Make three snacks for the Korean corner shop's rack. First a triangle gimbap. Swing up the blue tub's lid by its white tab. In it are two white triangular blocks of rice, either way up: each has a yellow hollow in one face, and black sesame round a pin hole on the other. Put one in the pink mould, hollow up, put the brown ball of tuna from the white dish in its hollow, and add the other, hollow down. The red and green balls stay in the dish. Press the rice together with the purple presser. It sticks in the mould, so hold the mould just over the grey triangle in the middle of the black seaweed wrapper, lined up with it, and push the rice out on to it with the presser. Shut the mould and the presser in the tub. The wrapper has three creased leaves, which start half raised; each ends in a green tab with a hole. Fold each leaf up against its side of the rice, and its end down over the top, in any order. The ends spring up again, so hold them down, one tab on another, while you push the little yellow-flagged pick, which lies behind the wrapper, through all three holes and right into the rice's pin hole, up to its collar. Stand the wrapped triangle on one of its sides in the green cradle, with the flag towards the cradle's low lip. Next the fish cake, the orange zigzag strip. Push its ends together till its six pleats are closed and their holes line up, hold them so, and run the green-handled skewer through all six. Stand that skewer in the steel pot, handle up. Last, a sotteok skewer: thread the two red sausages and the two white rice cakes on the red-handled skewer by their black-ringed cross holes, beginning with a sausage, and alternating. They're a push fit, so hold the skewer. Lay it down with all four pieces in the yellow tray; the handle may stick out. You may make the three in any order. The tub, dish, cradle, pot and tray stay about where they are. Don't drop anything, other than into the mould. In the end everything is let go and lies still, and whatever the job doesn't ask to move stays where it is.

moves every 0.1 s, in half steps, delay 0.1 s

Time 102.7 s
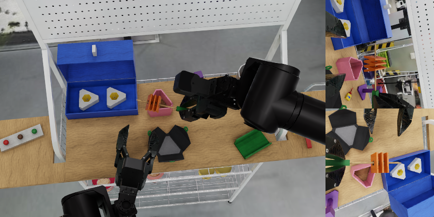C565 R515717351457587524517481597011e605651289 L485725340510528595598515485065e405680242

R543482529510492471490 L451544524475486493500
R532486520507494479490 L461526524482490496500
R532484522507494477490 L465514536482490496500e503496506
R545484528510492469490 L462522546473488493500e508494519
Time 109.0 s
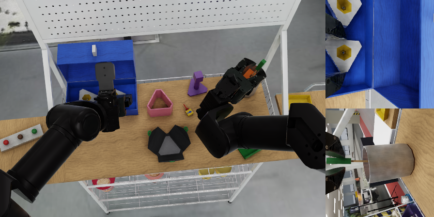C565 R572718387562538568430488570022e580649294 L464749377495579561600500508058e428673268

Re510510499 L500502500498500500486
Re508510499 L500502500500500500486
R502504496
hold
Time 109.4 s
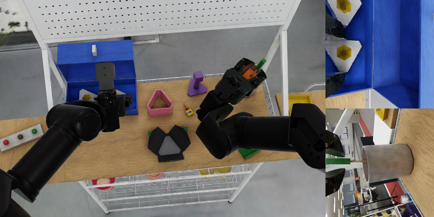C565 R572718387562539569430488570025e581650294 L464749377495579561600499508058e428673268

R496498502
hold
hold
hold
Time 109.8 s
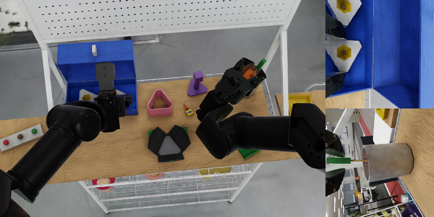C565 R572718387561538569429488570025e581649294 L464749377495579561600500508058e427673268

hold
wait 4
R488484484 L506472497500502500490
R474470469 L512442497500504498490
R462460463 L515416506504506498490
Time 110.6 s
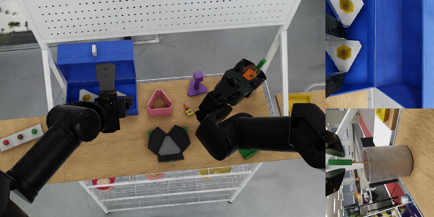C565 R571716384562539568430488570025e581648294 L465747375496580560600500507058e427672268

R472476479 L509438511504504498490
R471480476 L534462504506512497490
R466476464 L557468497509520493490
R454472460 L567464494509522493490
